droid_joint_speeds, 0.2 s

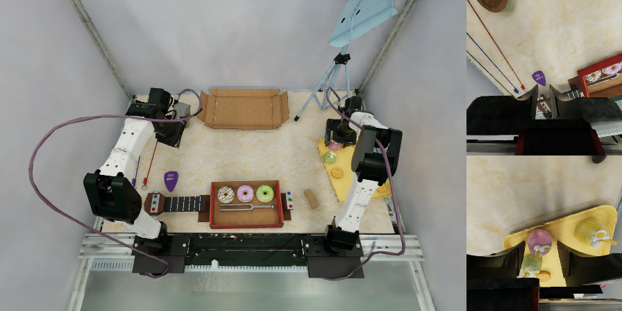R joints -13 118 83 -34 0 -3, 427 -402 20, 34 -7 -94, -17 -99 1, 71. L joints -8 90 86 -65 6 15, 330 256 189, 34 -15 -93, -42 -91 0, 24. Camera -162 0 960, 50 4 -87, 1 -100 -4

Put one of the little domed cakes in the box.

[0.01, 0.01, 0.03, -0.03, 0.04, 0.02, 0.39, 0.00, 0.00, 0.00, 0.00, 0.00, 0.00, 0.73]
